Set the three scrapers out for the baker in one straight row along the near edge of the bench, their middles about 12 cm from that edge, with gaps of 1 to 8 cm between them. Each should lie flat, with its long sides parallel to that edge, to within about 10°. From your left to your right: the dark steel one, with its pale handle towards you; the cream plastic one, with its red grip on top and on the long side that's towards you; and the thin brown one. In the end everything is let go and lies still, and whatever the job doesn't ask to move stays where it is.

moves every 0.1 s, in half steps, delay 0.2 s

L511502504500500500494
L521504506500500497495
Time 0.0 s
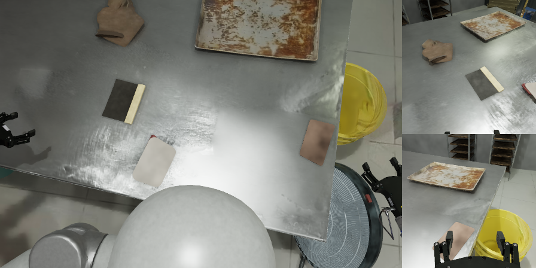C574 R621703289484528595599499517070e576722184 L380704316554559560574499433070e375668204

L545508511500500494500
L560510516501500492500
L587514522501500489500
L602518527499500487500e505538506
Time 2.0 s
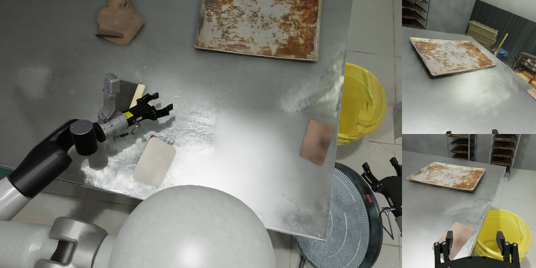C574 R621703289484528595599499517070e576722184 L474723340574538556567466434065e372685246

L466520450461520510500
L458522441457522512500
L452522443457522512500
L454520442457522509500
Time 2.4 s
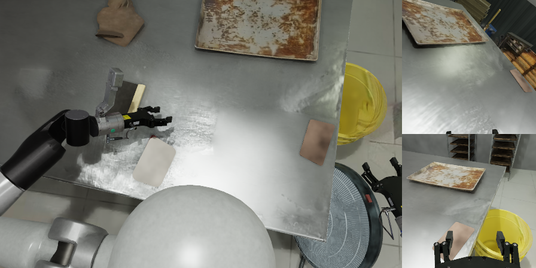C574 R621703289484528595599499517070e576722184 L473728329579554529559448438065e371679250

L454518442456520507500
L455518443456520507500
L459518445457522506500
L462516445457520503500e509482540
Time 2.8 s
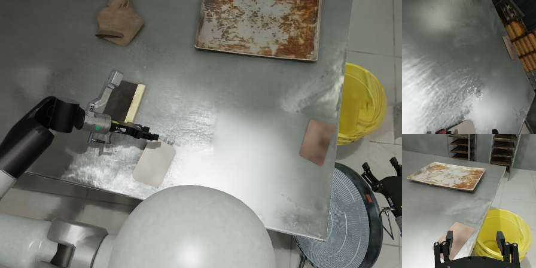C574 R621703289484528595599499517070e576722184 L463733314577563495553432449065e371674254

L469512456463516501500e504454547
L458514462467516505500
L469508474476512506500
L477504483481508503500
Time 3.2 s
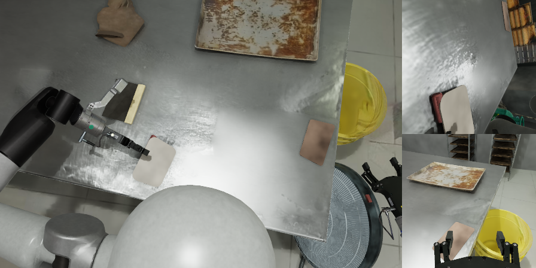C574 R621703289484528595599499517070e576722184 L456737302573559466547420464065e373673261

L488500495493504501500
hold
hold
hold
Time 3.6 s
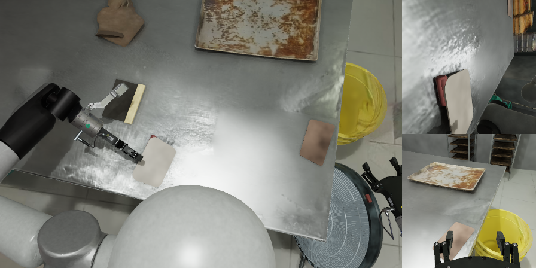C574 R621703289484528595599499517070e576722184 L452738299570556456547417470065e374669266

hold
L501508501
L501516501
L499524501500502500500
L499526501
L500520500
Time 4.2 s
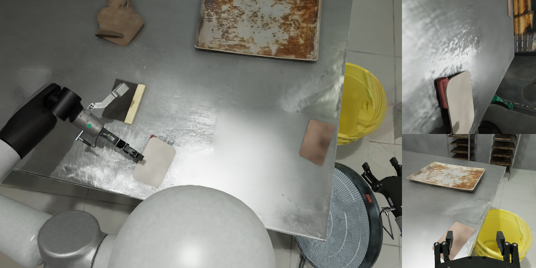C574 R621703289484528595599499517070e576722184 L453739299570556456547417470065e374670266

L499518499
L499512499e505492512
L500508500e503488513
L498504504
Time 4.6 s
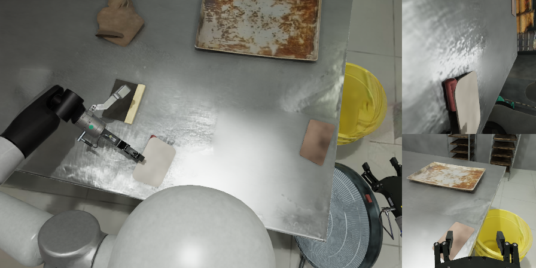C574 R621703289484528595599499517070e576722184 L452744299570556455546417470065e375671268

L498504504
hold
L500504500
hold
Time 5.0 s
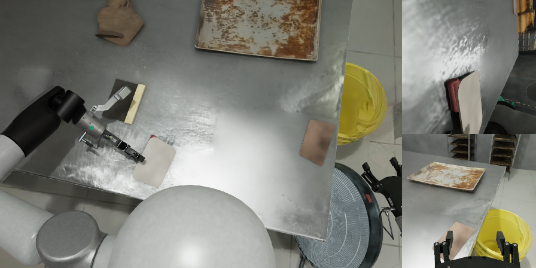C574 R621703289484528595599499517070e576722184 L452745299570556455547417469065e376670269

L500504500
L499506501e504490510
L497506500e504488510
L496508501
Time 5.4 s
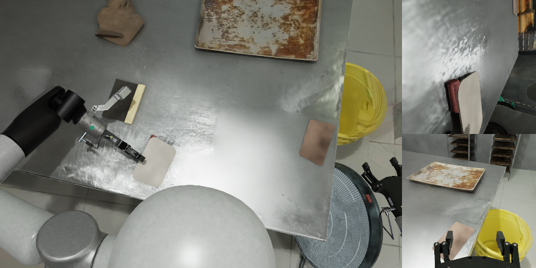C574 R621703289484528595599499517070e576722184 L453745299570555455546417470065e376670269

L496508501
L496508501
L496508501
L496508501
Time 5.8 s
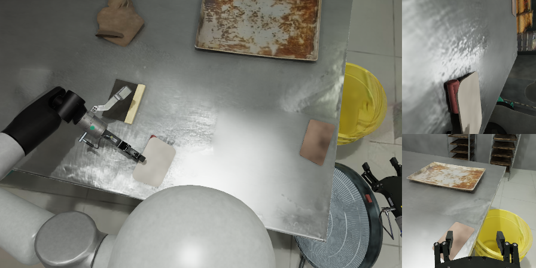C574 R621703289484528595599499517070e576722184 L453745299571555455546416470063e376668270

L496508501
L497508500
L497508500
L494508500
L494508500
L496508498
L496508498
L494508500
L494508500
L494508500
L499502496
L503496495
L506498492
L506498492
L506500492
L505500493
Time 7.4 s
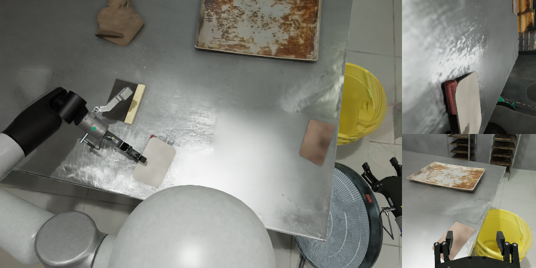C574 R621703289484528595599499517070e576722184 L454745298570556455547417469064e376668270

L506500495
L506500495e502490506
L503500495e502488509
L501498499
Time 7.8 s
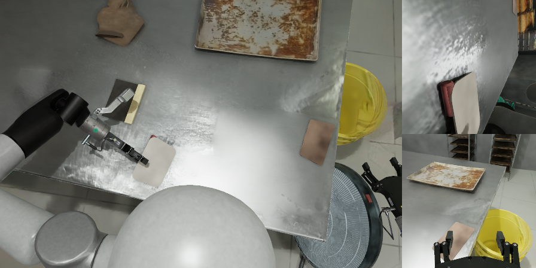C574 R621703289484528595599499517070e576722184 L455745297570556455547417470064e376668270

L506498498
L506500495500502500500
L505500493
L506500495
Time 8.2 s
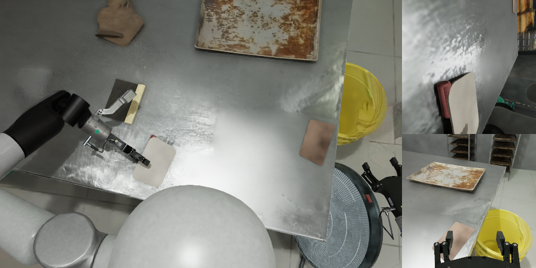C574 R621703289484528595599499517070e576722184 L456745296570556455547417469064e376667270

L507500493
L507500493
L504500496
hold
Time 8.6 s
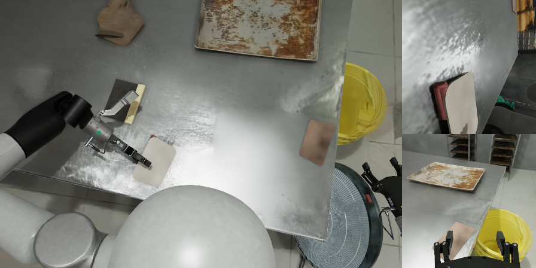C574 R621703289484528595599499517070e576722184 L458745295569556455546417469064e376667270

hold
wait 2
L501500499500500500460
L501500499500500500460
L500500500500500500460
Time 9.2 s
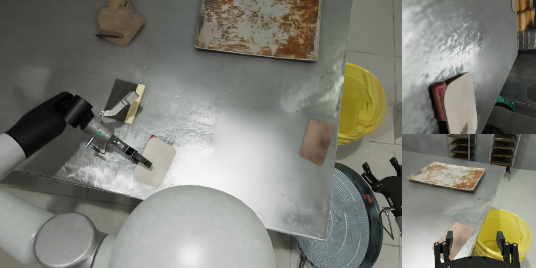C574 R621703289484528595599499517070e576722184 L458745295569556455547417469058e376667270

L500500500500500500467
L500500500500500500479
L500500500500500500493
hold
